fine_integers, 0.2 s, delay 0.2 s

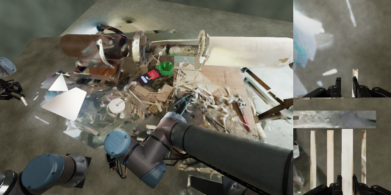R 118 103 348, 0 0 -100, -100 2 0, 21. L 339 876 379, 0 0 -100, -83 55 0, 23. Camera 69 -20 1053, 45 13 -88, 14 -99 -8
11752,10338,34762,22009,-22395,53,2128,33914,87556,37895,-14830,27668,-23,2348

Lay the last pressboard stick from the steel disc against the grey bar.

11734,10411,34748,22000,-22408,48,10,34405,92546,34258,-14334,27928,-24,2347
